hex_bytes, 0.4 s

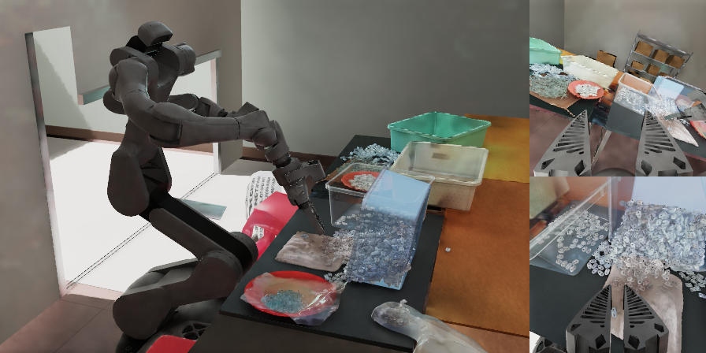R 170 776 1664, 47 88 -3, -5 -1 -100, 27. L 65 648 2080, 87 35 -35, -23 -33 -91, 119. Camera 827, 0 34 94, 100 0 0

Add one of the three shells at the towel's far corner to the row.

8B280188077683F8FDC2480080080080080080002B
